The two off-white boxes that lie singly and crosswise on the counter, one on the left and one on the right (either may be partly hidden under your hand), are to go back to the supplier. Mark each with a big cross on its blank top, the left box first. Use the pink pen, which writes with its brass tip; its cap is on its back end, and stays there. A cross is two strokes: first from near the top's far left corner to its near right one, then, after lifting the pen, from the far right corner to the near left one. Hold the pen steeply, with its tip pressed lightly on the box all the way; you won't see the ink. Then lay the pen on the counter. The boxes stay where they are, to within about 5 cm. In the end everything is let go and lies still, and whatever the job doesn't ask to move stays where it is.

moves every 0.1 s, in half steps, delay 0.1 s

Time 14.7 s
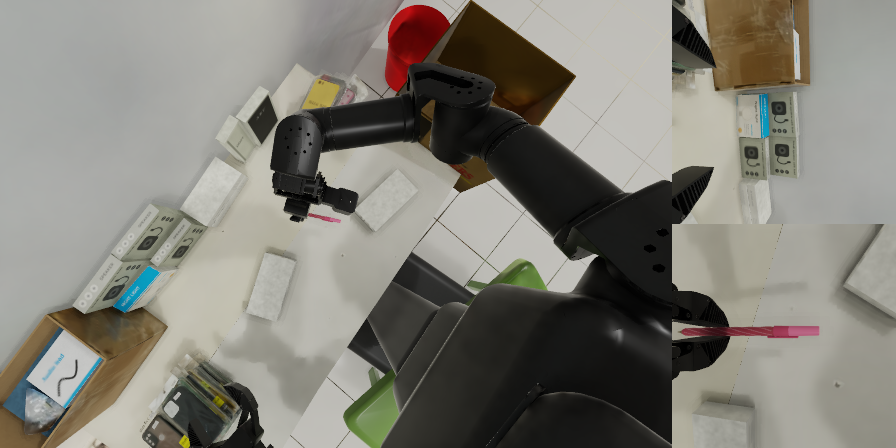C586 R480699273491598483471481406009e553615298 L431665172430525567569502572095e544620091

R501494497478534494492
R498490496479534496492
R498490496479532496492
R500486494477532497492
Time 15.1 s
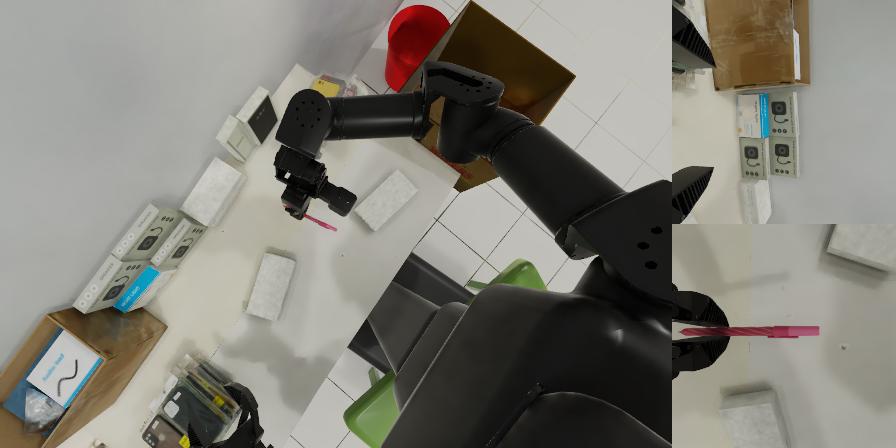C586 R480697272488595470449468420009e558617299 L431665172430525567569502572095e544620091

R499484492477532497492
R498482490479532496492
R496478486479532496492
R498478484477532497492
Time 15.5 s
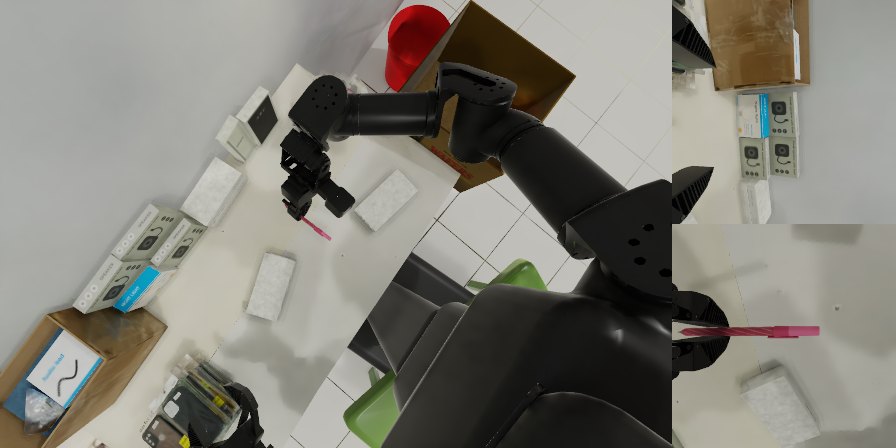C586 R479693270482589459431459440009e564619299 L431665172430525567569502572095e544620091

R498478484477532497492
R497480482476532495492
R497478482479530496492
R497480482479530496492
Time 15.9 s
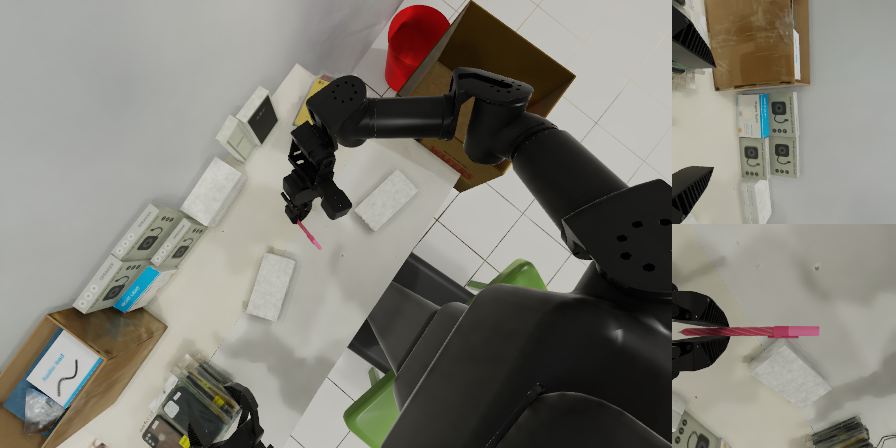C586 R477688267474582450419453466009e573622300 L431665172430525567569502572095e544620091

R495480478477532497492
R494482476477532497492
R496482476477530497492
R494482476477530497492
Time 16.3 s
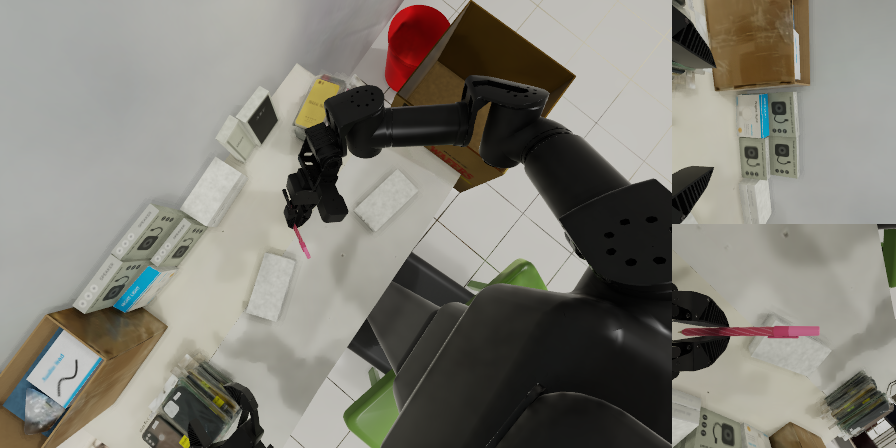C586 R476684263463575444412452494009e581625298 L431665172430525567569502572095e544620091

R494484476477532497492
R496486474477532497492
R497486471479530496492
R495488472479530496492
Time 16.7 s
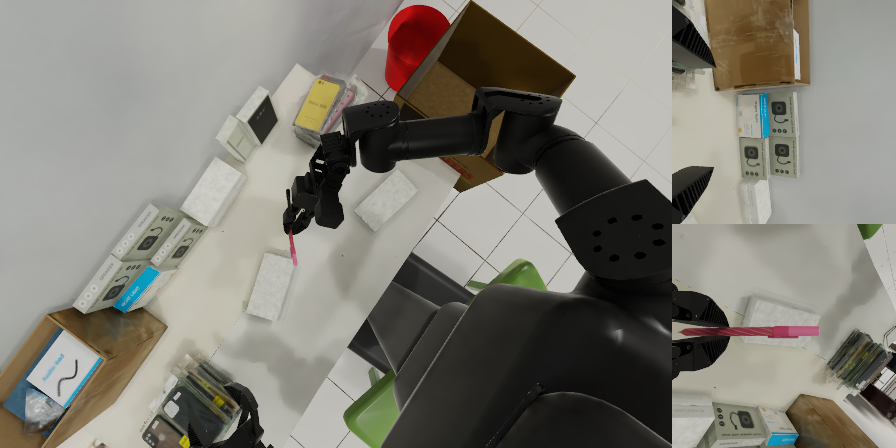C586 R474682259452567443413456522009e589628296 L431665172430525567569502572095e544620091

R494488470477530497492e533526471
R497492471477532497492e533528465
R492492466475532497492
R493494468477530497492
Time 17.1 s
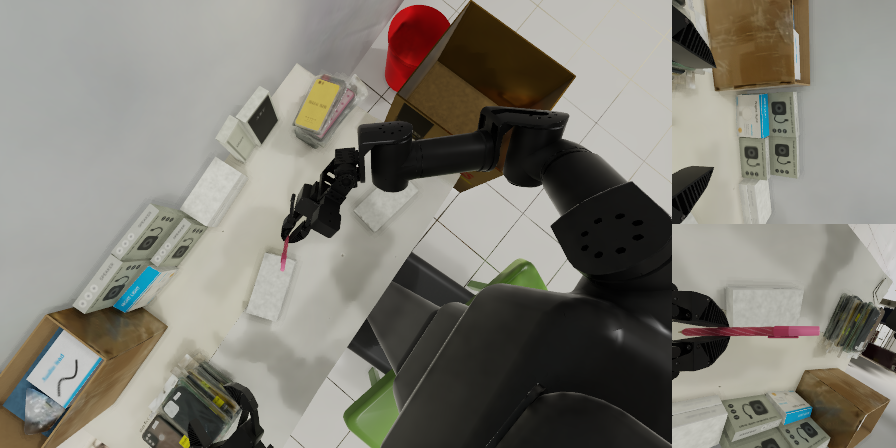C586 R473680254440559446420464548009e595633290 L431665172430525567569502572095e544620091

R494496470477530497492
R496498480486518497492
R497500482486518497492
R494498485484522498492
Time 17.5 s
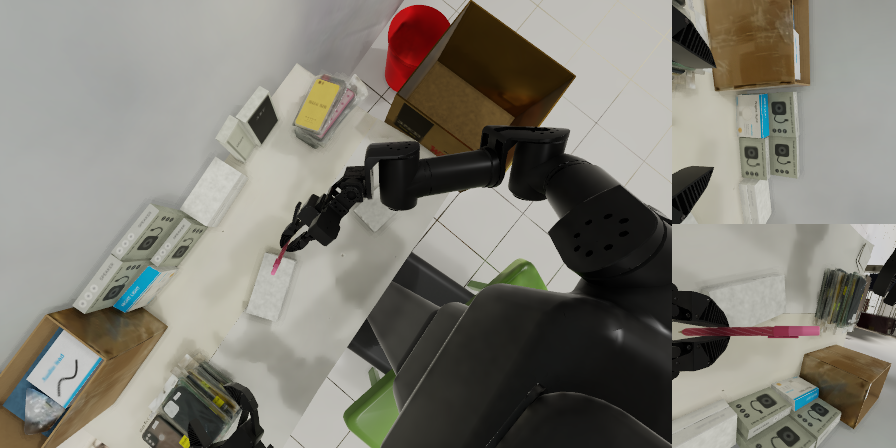C586 R471680251433555450429472565009e599637284 L431665172430525567569502572095e544620091

R498500479484518498492
R496500484484522498492
R496500486480528498492
R500500485486518497492
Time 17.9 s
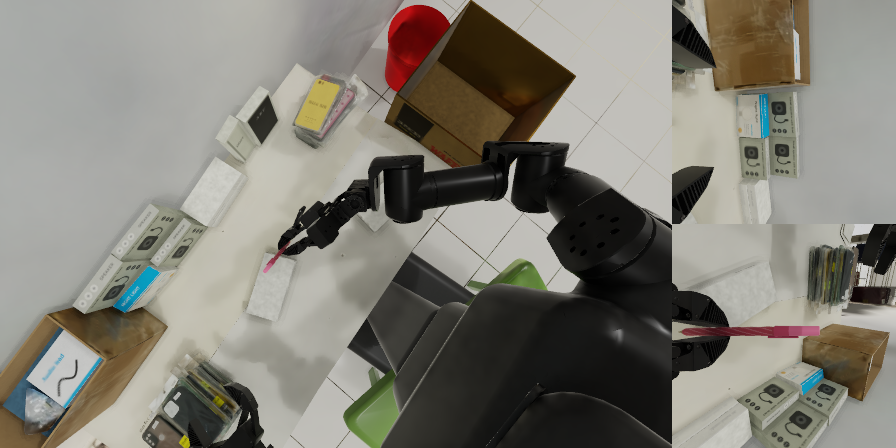C586 R471681248425550456441483579009e601640278 L431665172430525567569502572095e544620091

R500500489486518497492
R495498493480528498492
R498502490477532497492
R500500494477532497492
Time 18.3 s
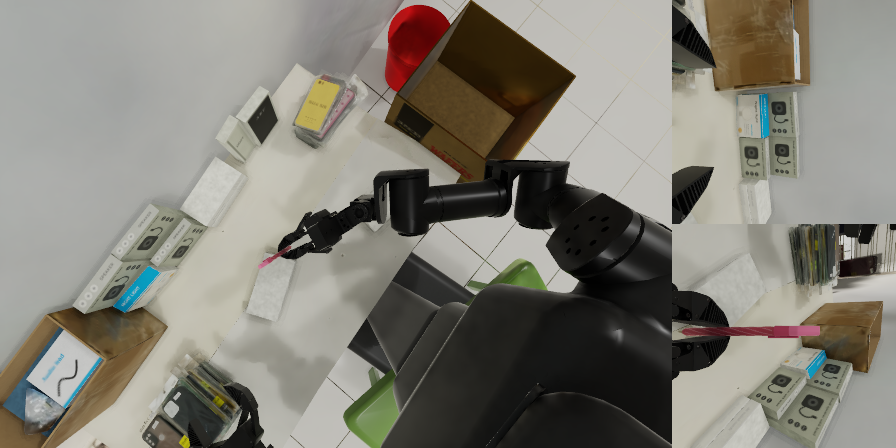C586 R470681246419547464457494590009e604643270 L431665172430525567569502572095e544620091

R500496496487518499492
R501498497496506500492
hold
hold
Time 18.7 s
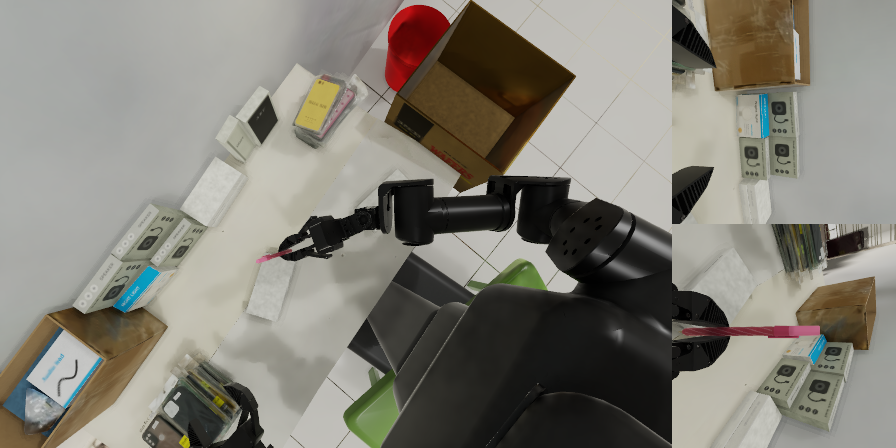C586 R471681246417546468464500593009e606645265 L431665172430525567569502572095e544620091

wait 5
R489500485501500502492
R481500471502500506492
R468502450502498506492
R461506443502498504492
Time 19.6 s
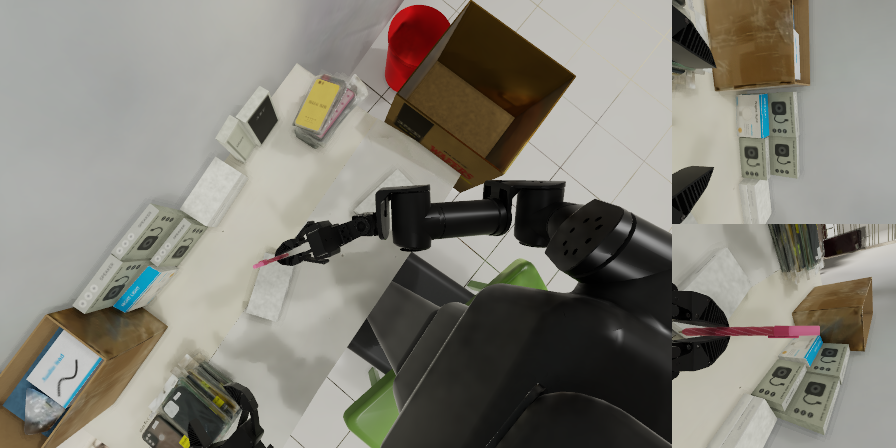C586 R467681241416544469464498593009e603646262 L431665172430525567569502572095e544620091

R459504439502498504492
R460506441502498504492
R459506439502498504492
R459506437502500506492
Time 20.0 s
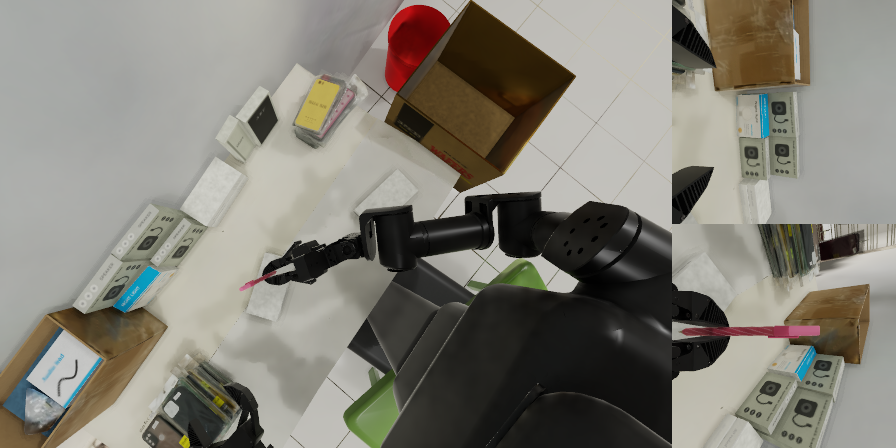C586 R458682229415542469464496593009e595649257 L431665172430525567569502572095e544620091

R459508437
R460512436502498504492e454506489
R459512439e451502497
R459520439504498505492
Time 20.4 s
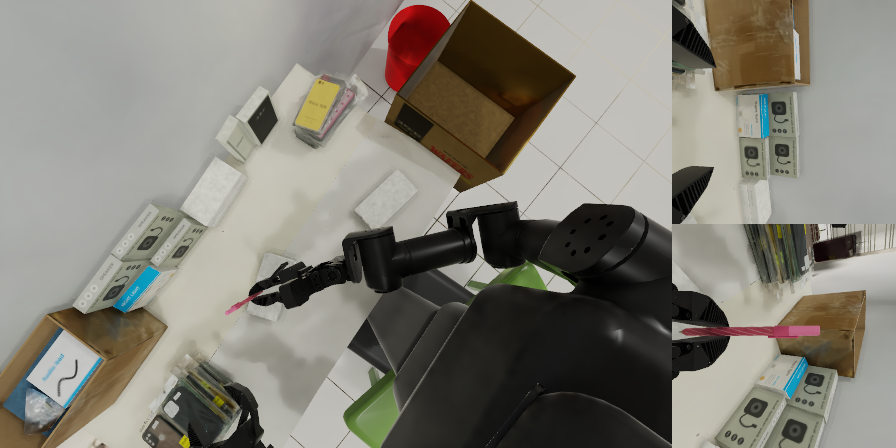C586 R450684217413540470465494593009e587651251 L431665172430525567569502572095e544620091

R462520440502498506492
R471524451
R477518466e464496507
R484518476503500503492e469496519
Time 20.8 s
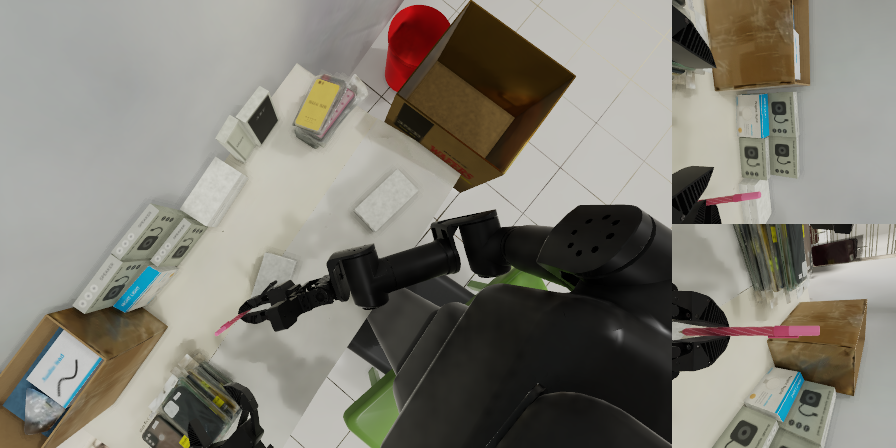C586 R444687207412538470465493593009e579651249 L431665172430525567569502572095e544620091

R489522485505498507492
R495528487
R495520493
R497512497e483494522
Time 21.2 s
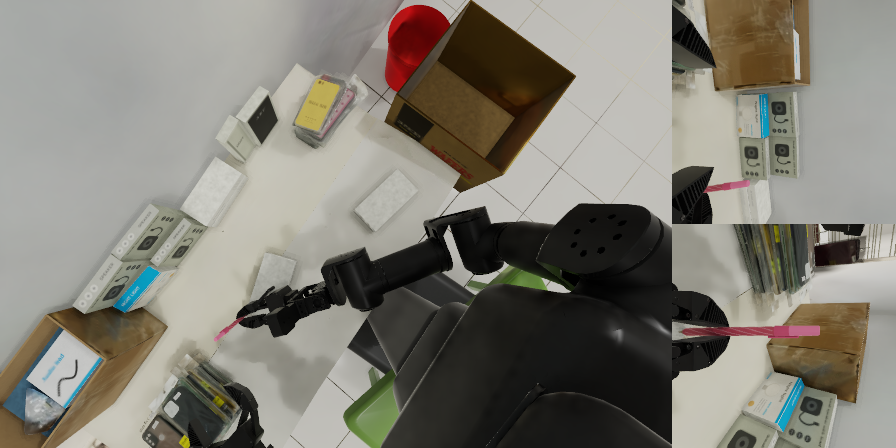C586 R442691204412536470464491593009e576650250 L431665172430525567569502572095e544620091

R498512501e484494528
R501516502
R500512500
R502516499
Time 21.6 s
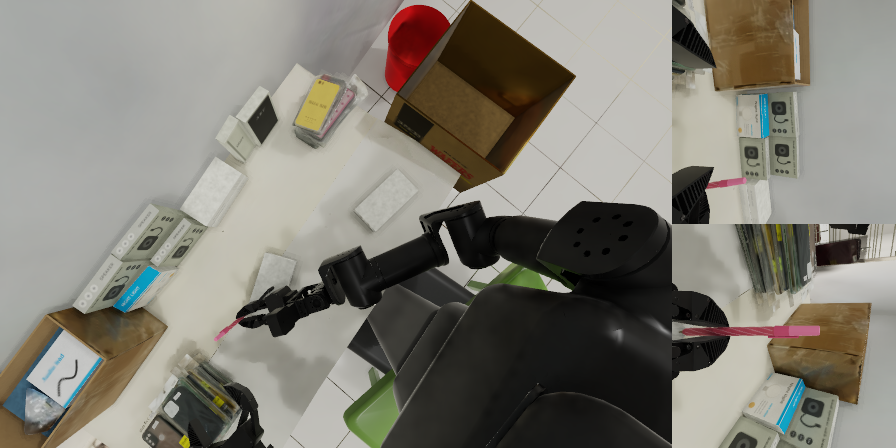C586 R441692204411535470465490593009e573650253 L431665172430525567569502572095e544620091

R503520501e488496518
R504520500e490496517
R507520501
R508520503
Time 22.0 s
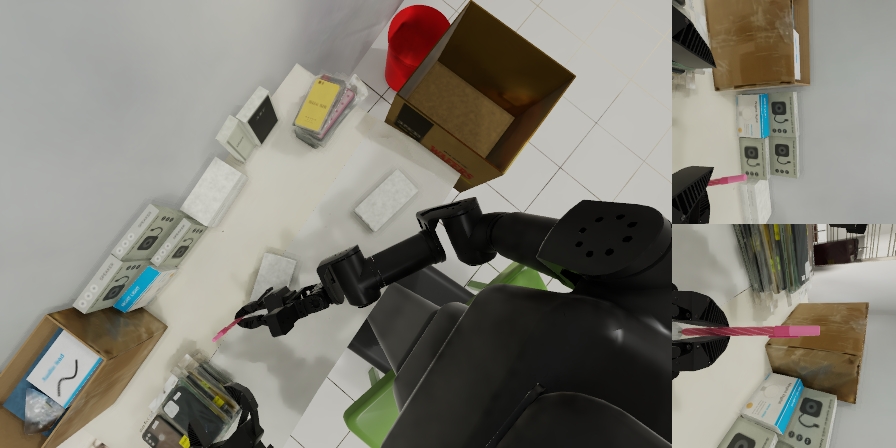C586 R441693204411534470465490593009e572649254 L431665172430525567569502572095e544620091

R508518503
R508518503
R508518503
R508518503
R508518503
R508518503
R508518503
R508518503
R508518503
R508518503
R508510503
R508504503
R509504507
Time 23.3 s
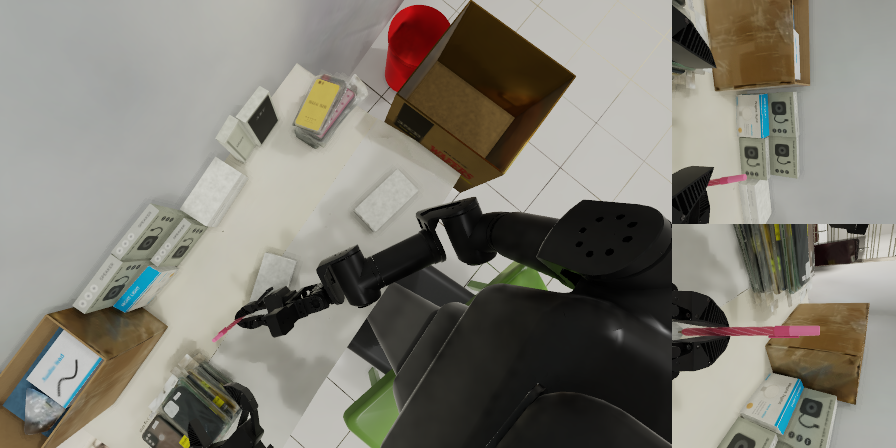C586 R441693204411535470465490593009e572649255 L431665172430525567569502572095e544620091

R511506511502502499492
R518506518e510496528
R525506524502504499492e515494535
R526506530
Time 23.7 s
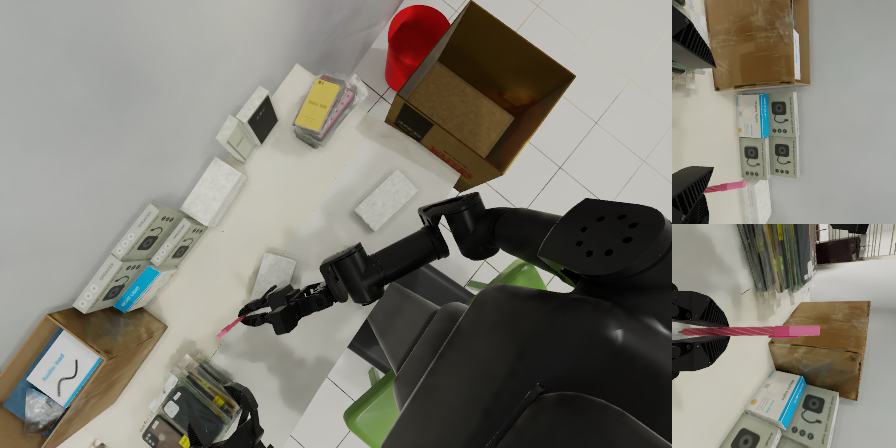C586 R444693207411535472466490594009e575649258 L431665172430525567569502572095e544620091

R527506528503504501492
R528506530
R529506527502504499492
R528506532502506499492
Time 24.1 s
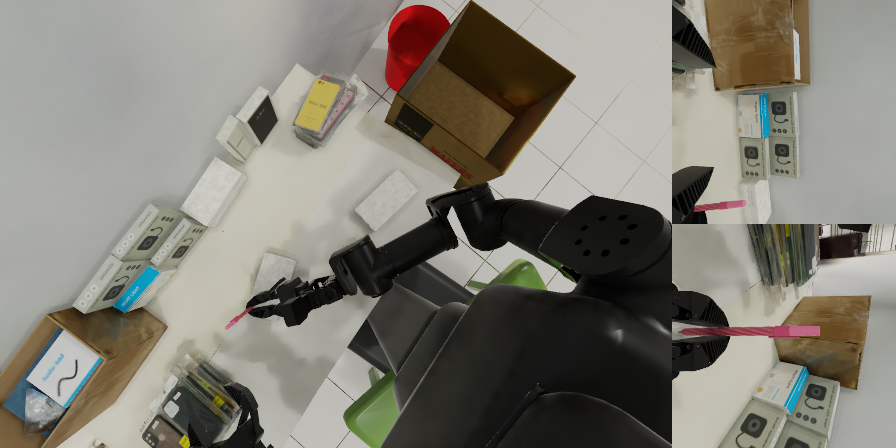C586 R449693212410534474468488594009e579648262 L431665172430525567569502572095e544620091

R528506530
R528506530500504500492
R527506532500506500492
R528506530
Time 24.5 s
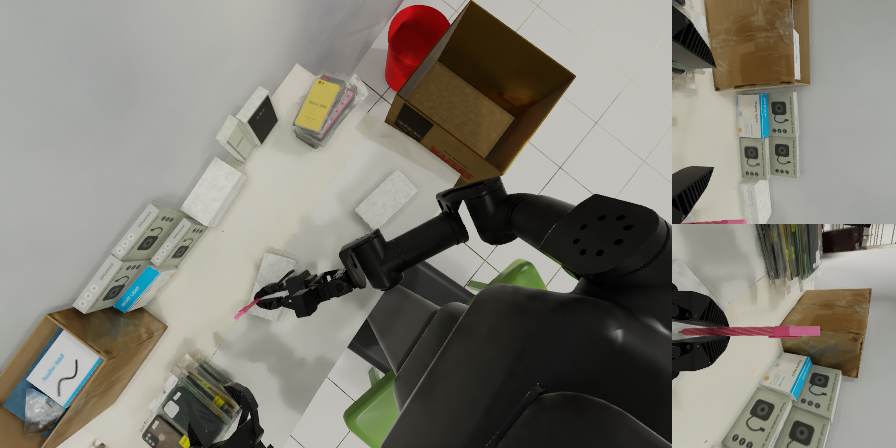C586 R454693217409534477472488595009e585648265 L431665172430525567569502572095e544620091

R528506530502504499492
R528506532502506499492
R528506530
R528506530502504499492
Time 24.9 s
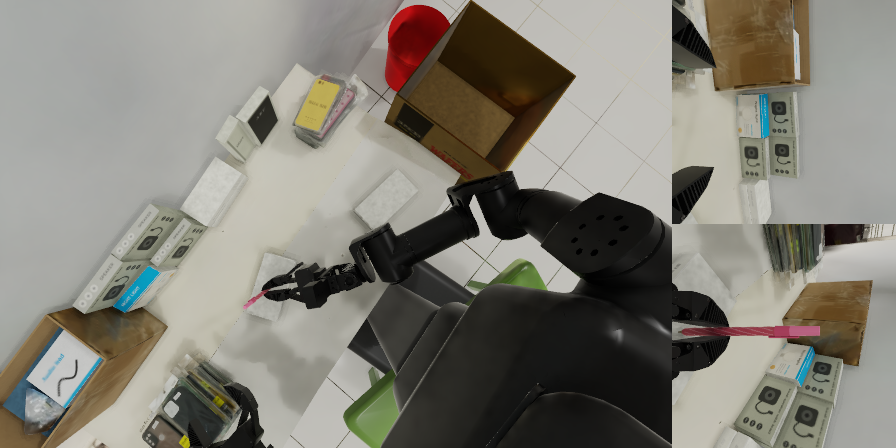C586 R459693223408533480475488596009e590647268 L431665172430525567569502572095e544620091

R528506532503506501492
R528506530
R528506530502504499492
R528506532502506499492
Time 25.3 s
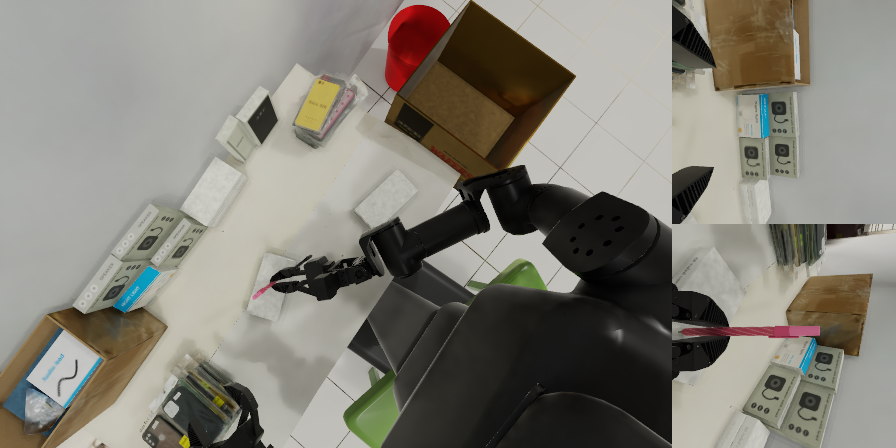C586 R463693228407533483478486596009e595645270 L431665172430525567569502572095e544620091

R528506530
R523506523500504500492
R519506520
R511496511
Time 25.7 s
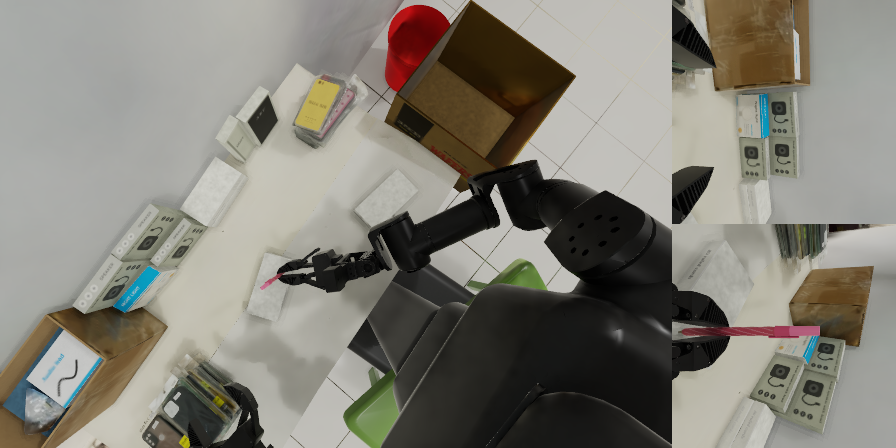C586 R468693232406532486480486597009e599644272 L431665172430525567569502572095e544620091

R503484507
R484474513488500503492
R468468522476498510492
R456478534474498511492
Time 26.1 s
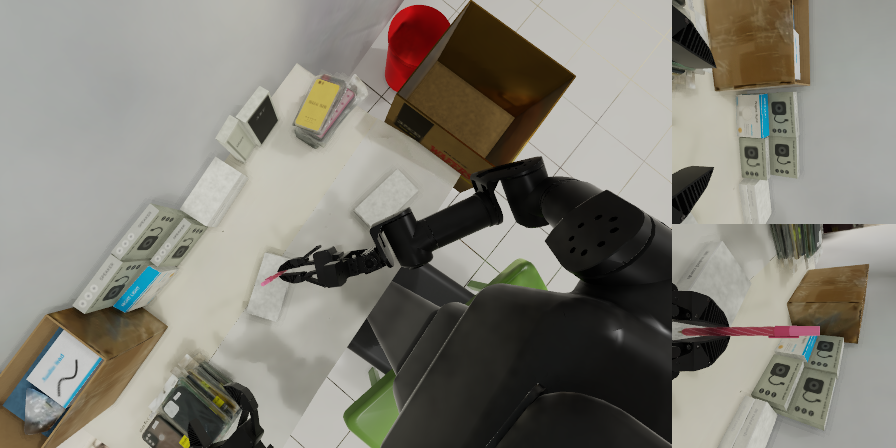C586 R466689235406529482479494598009e599643273 L431665172430525567569502572095e544620091

R450488536473500509492
R467490525485500506492
R472498520486500508492
R469500519480498508492e476512478
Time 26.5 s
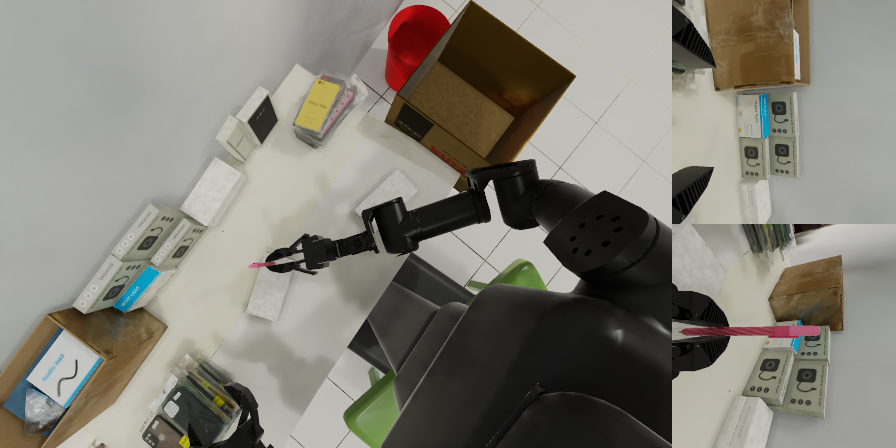C586 R459688239405522477478508597009e595645271 L431665172430525567569502572095e544620091

R472502522484500504492
R479502522483502507492
R485504515482500508492
R488510518483500507492
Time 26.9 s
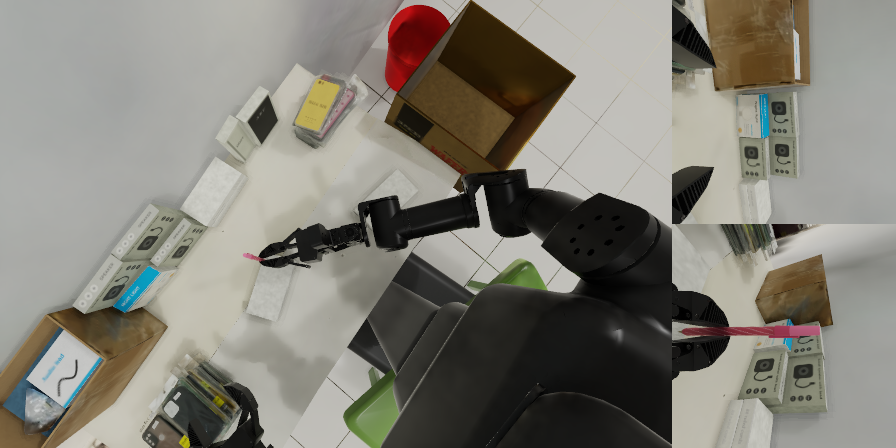C586 R455690242405515474477520595009e591646268 L431665172430525567569502572095e544620091

R490500513491500504492
R494504507
R496504502
R496506502
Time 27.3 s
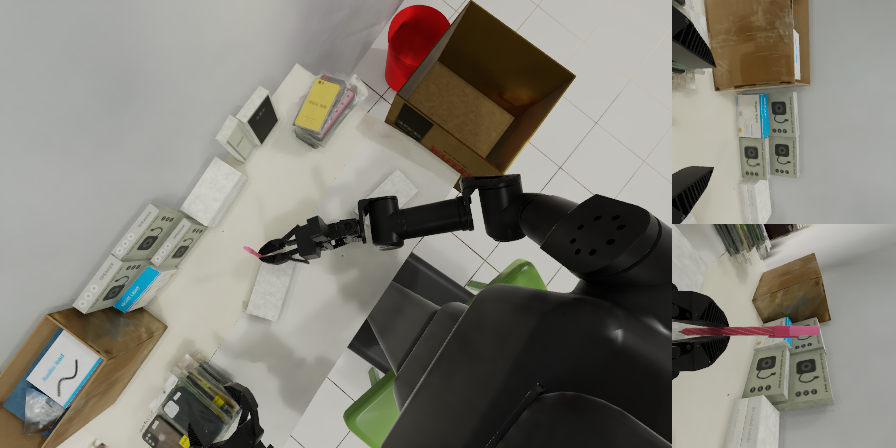C586 R454692244405513473477524594009e589647266 L431665172430525567569502572095e544620091

R496504502
R498508501
R498508501
R500506500
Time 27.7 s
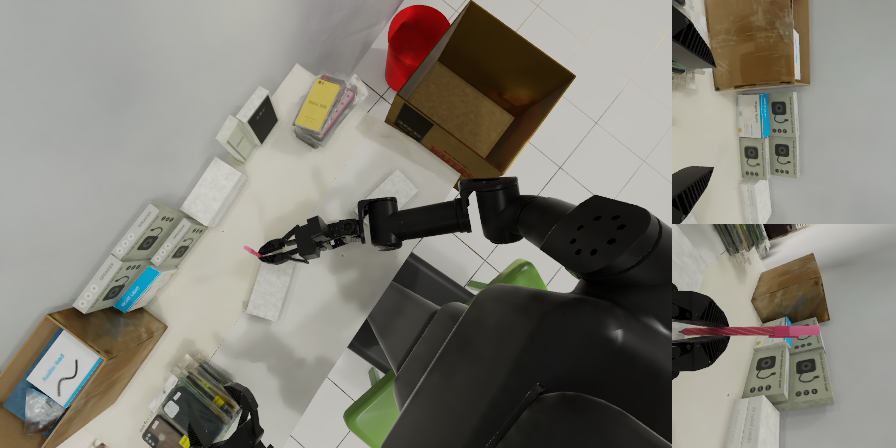C586 R454693243404511473476524594009e587648265 L431665172430525567569502572095e544620091

R501506502
R501506502
R501506502
R501506502
R501506502
R501506502
R501506502
R503506501
R503506501
R503506501
R503506501
R503504497
R503504492500498500492
R506504478
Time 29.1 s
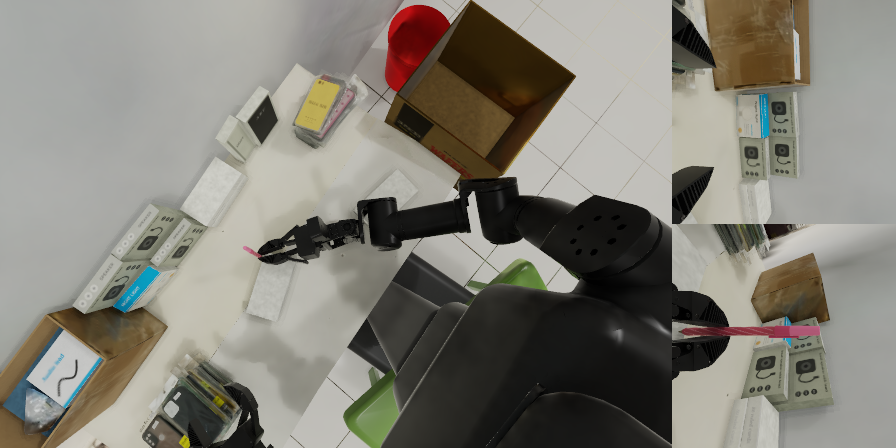C586 R454693243404511473476523594009e587648265 L431665172430525567569502572095e544620091

R508504466501494502492
R511504454499492503492
R511506454498494501492
R511506454498494501492
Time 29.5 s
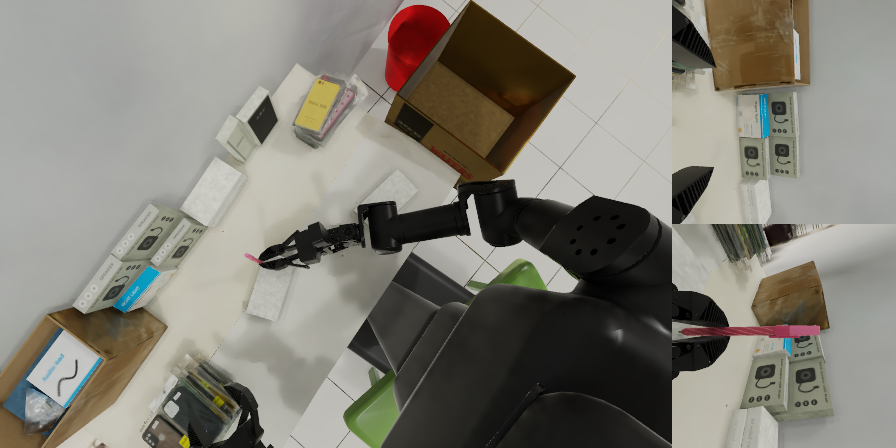C586 R454692238405509471473523594009e587648263 L431665172430525567569502572095e544620091

R511504454498492501492
R512506456498492501492
R512506456500492500492
R511506454500492500492
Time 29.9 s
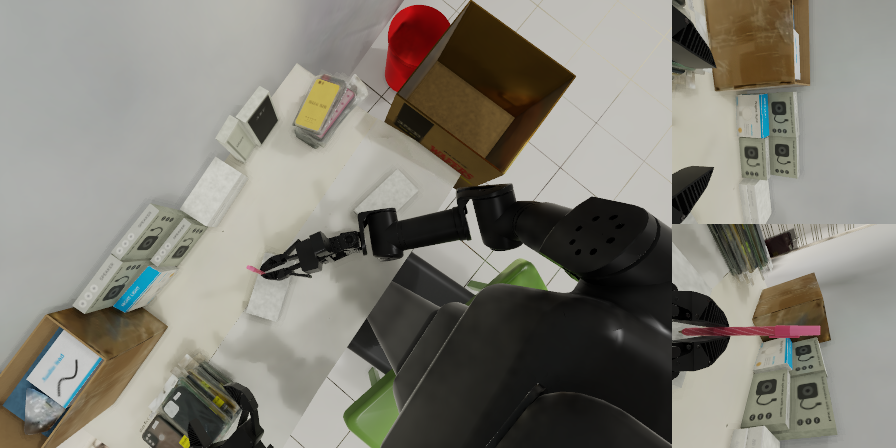C586 R456692231406508467469523592009e587649261 L431665172430525567569502572095e544620091

R511506454498494501492
R513506453498494501492
R513506453498492501492e495500498
R512506456499492503492e493500499
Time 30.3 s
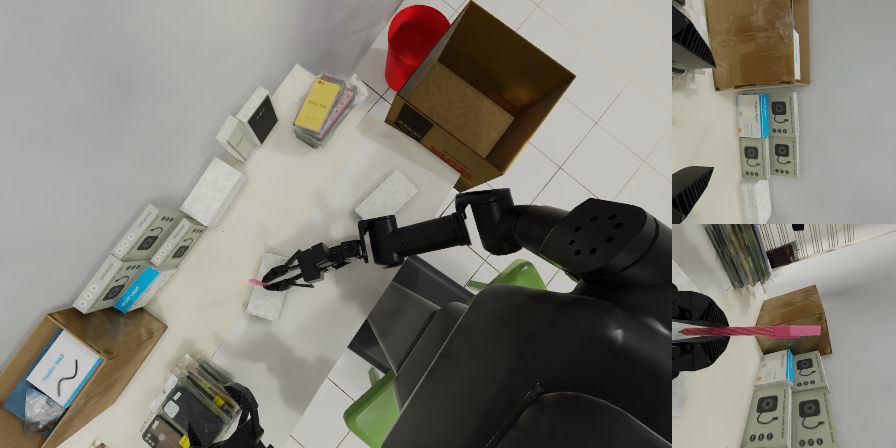C586 R457692223407506463466523591009e586649259 L431665172430525567569502572095e544620091

R511506459501492502492
R511506459500494500492
R512506456500494500492
R513506453498492501492
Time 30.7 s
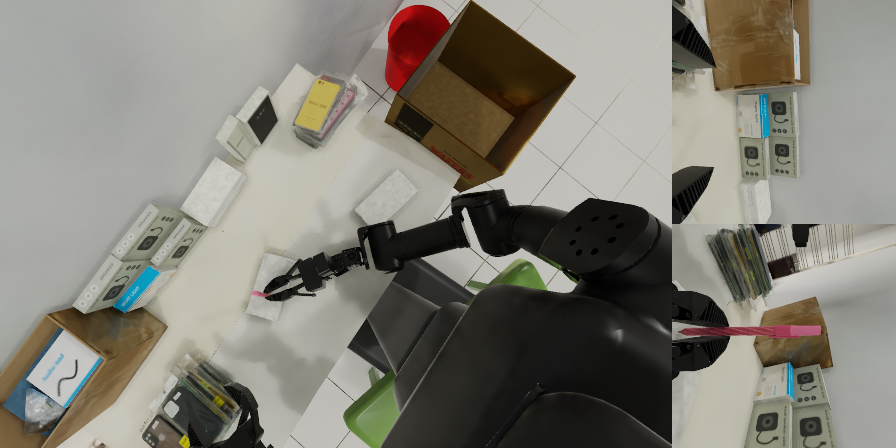C586 R458692216408505460462522590009e585650258 L431665172430525567569502572095e544620091

R512506456498492501492
R513506458500494500492
R514506455500494500492
R512506462498494501492
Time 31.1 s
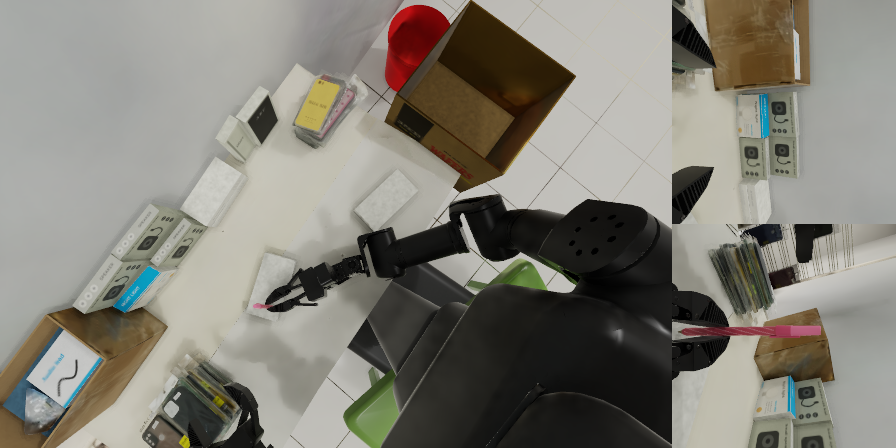C586 R460692209410504457459522588009e584650256 L431665172430525567569502572095e544620091

R509506470498494501492e490500502
R508494482e499496518
R506480489
R515466509504508494492
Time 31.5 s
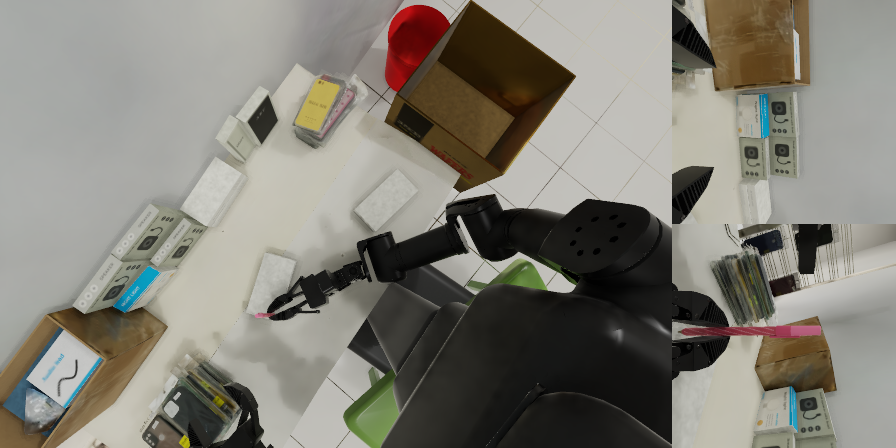C586 R461692205411504455456522587009e586649258 L431665172430525567569502572095e544620091

R521454524506520489492
R538452529504520490492
R546456537502516495492
R550466546502516495492
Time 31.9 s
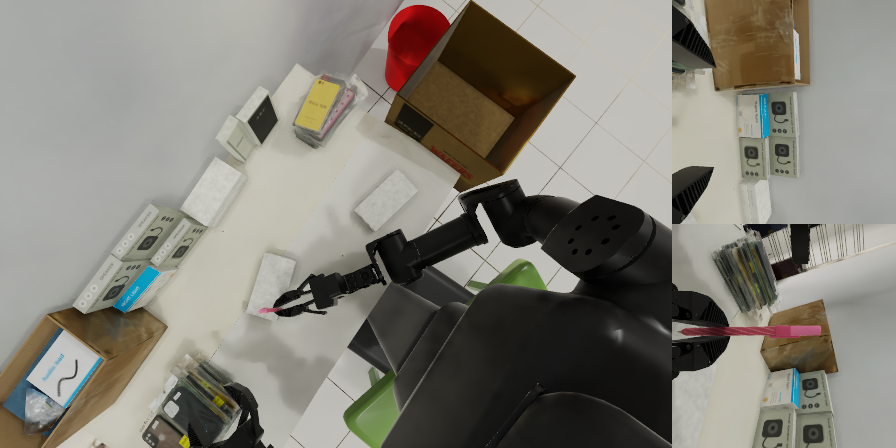C586 R468687213406515468471521593009e596647265 L431665172430525567569502572095e544620091

R529476527501510497492
R530478526500510496492
R539480542501514493492
R551480550501516493492
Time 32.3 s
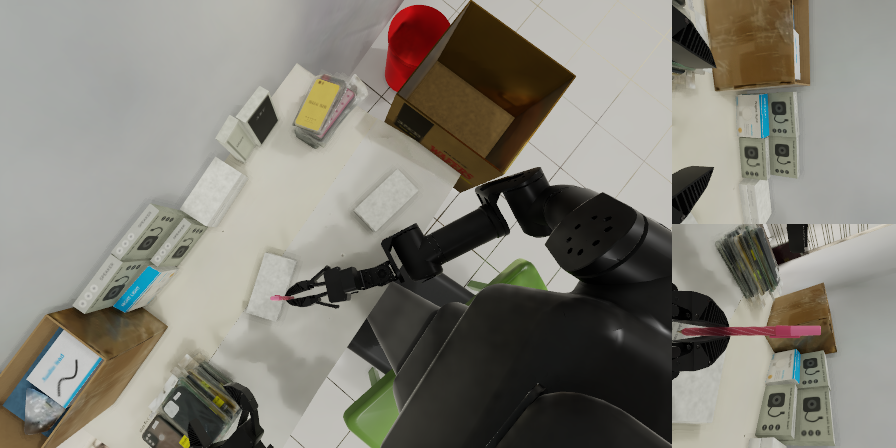C586 R476685221405521477482520596009e605643269 L431665172430525567569502572095e544620091

R529482527501510497492e538484503
R530486526500510496492e538484502
R541484541502514495492
R551486550503516492492
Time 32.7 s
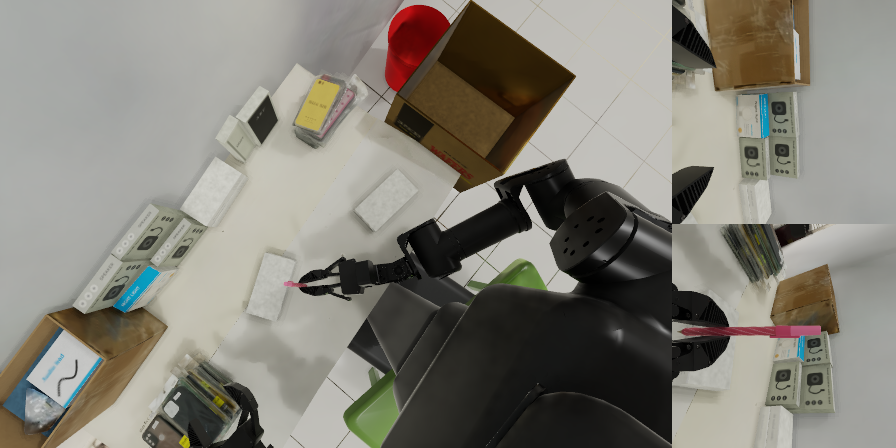C586 R484684229404526487492518598009e614639272 L431665172430525567569502572095e544620091

R529486529500510496492
R529486527500510496492
R539488542502514495492
R551490550503516492492
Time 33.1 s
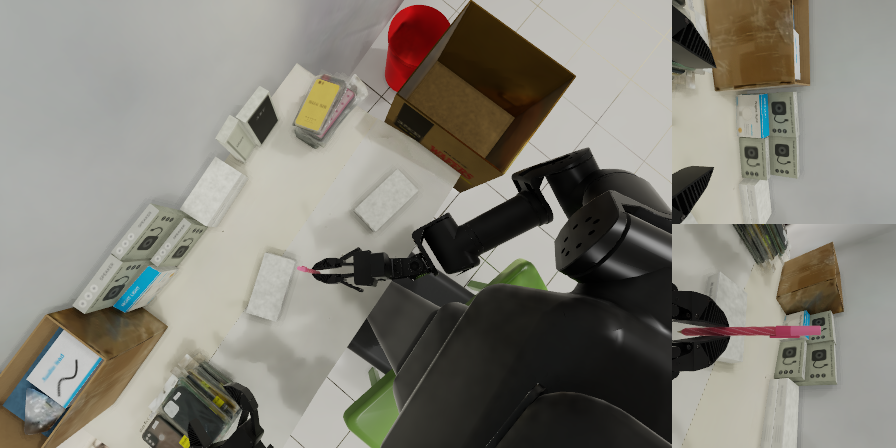C586 R492683237405532496502516599009e621634275 L431665172430525567569502572095e544620091

R529488529500510496492
R529488527500510496492e527478502
R541490541502514495492e535470505
R551492550503516492492
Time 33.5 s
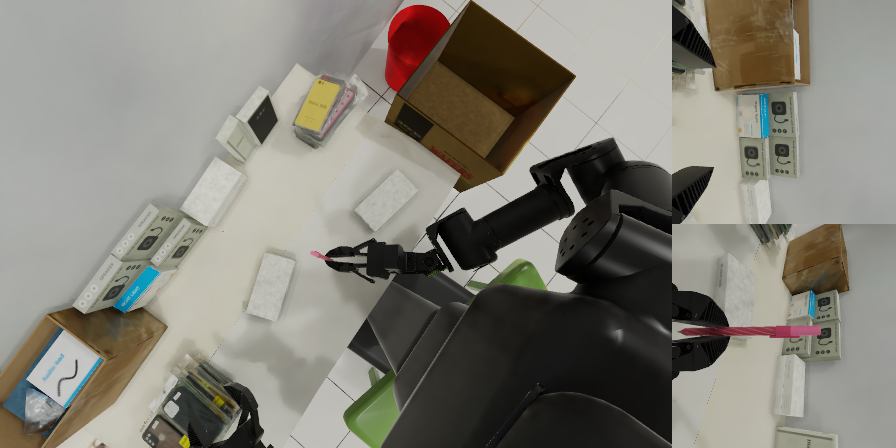C586 R501683245407537506512513598009e626628278 L431665172430525567569502572095e544620091

R529490529502510495492
R527490528501510497492
R541492541502514495492
R551494550503516492492
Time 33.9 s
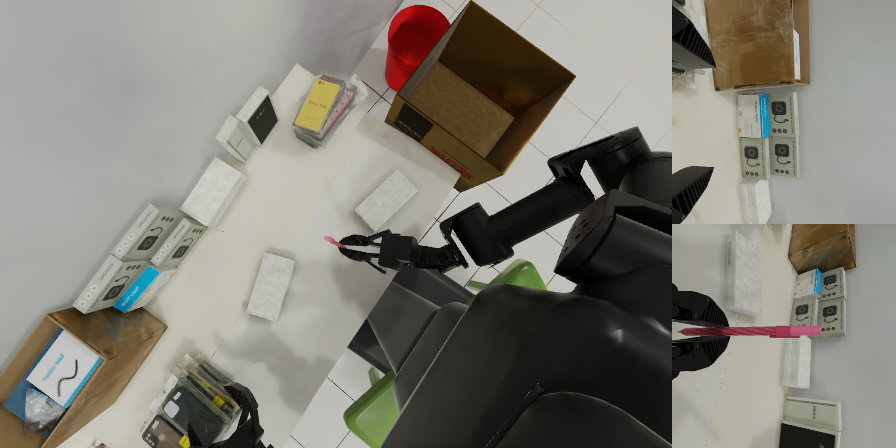C586 R509683253411542515521510597009e631622280 L431665172430525567569502572095e544620091

R529490527500510496492
R523492523500508496492
R527492528502510495492
R528492530503510497492e514478503
